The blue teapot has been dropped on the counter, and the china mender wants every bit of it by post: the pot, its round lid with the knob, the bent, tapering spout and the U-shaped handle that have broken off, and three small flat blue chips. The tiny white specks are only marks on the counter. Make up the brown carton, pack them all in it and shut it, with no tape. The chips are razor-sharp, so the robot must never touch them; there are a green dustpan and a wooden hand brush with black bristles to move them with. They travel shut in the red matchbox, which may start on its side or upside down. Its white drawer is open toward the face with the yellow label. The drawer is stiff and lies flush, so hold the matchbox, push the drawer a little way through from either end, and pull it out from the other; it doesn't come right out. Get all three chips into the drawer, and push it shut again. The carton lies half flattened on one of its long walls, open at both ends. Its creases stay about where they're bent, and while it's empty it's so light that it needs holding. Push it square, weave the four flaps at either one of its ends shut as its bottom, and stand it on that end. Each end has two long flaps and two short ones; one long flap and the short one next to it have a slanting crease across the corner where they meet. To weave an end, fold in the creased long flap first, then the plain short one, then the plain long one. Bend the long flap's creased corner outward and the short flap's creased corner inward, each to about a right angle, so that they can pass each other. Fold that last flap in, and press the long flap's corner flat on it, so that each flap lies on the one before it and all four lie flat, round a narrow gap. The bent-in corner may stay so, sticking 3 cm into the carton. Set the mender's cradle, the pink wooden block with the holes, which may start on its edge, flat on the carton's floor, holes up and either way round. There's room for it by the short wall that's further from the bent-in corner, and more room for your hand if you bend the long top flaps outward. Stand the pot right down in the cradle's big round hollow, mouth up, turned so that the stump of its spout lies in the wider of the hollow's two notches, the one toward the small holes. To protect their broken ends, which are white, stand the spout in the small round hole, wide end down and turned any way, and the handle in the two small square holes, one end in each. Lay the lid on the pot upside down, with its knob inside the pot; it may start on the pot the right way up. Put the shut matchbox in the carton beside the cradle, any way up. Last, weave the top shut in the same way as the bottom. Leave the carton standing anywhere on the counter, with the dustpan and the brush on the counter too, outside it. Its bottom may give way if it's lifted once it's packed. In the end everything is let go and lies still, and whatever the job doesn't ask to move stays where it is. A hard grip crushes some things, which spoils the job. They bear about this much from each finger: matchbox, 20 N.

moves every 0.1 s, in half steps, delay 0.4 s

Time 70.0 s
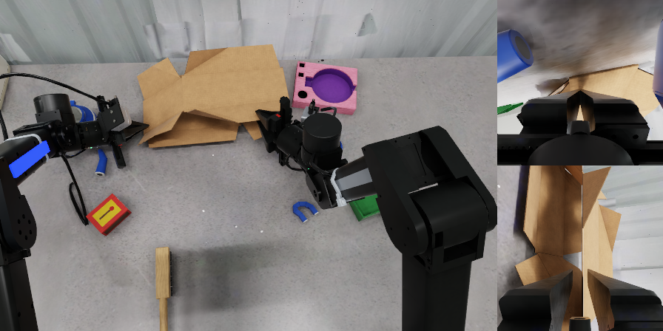C567 R507661350441533574495407537010 L443680353579544542465478591000

R484482500 L494506499
R470466498 L494504499
R456456496 L492502497
R448450497 L497502494
R442452496 L499502492
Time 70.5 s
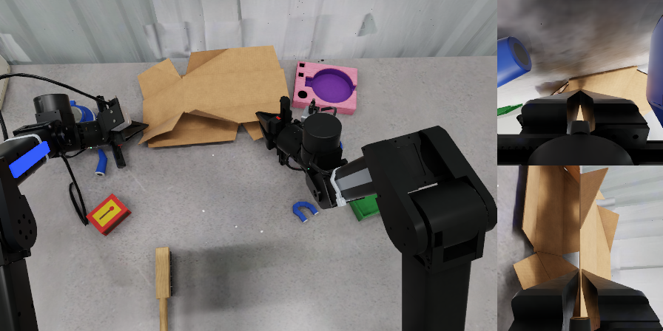C567 R507660350442533574495407537003 L443680353579545542464477591000

R441458492 L501502492
R439466492 L501504492
R439474490 L503504492
R437482489 L503506492
R435488489 L505506491
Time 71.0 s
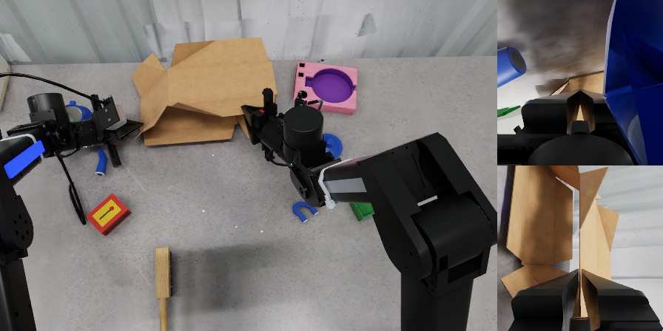C567 R497652350443533575495407536003 L440680354578545544463476590000

R435496489 L507506491
R435504487 L509506491498506498500
R459508488 L513504492499506496500
R483510492 L515500492499506496500
R493510493 L517498494501504496500
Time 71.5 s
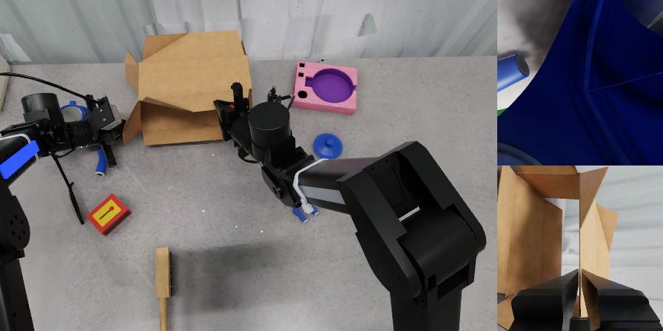C567 R483647349443531576496406535003 L437680353577546544463476590000

R495510493 L517494496501504496500
R495502493496496499498 L485450480501504496500
R495494493 L453404463501504496500
R509496467496504499498 L456400425503504496500
R524498443498512500498 L470424397505502497500
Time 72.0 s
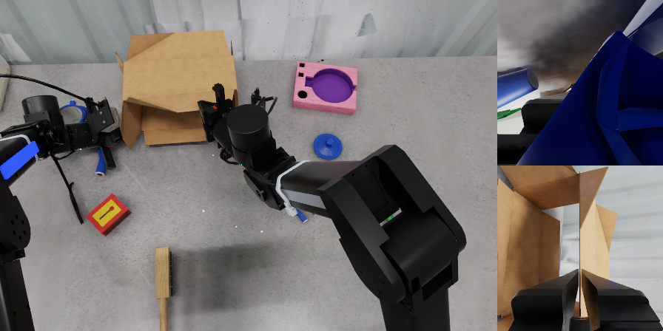C567 R478646348443531576496406535003 L437682353577547543463477590000

R536496432500518500498 L493452376
R539496435500522502498 L501452377
R543496437500524502498 L494442380508502499500
R543494435502524500498 L492442380508500499500
R543494435502522500498 L496462425506502499500
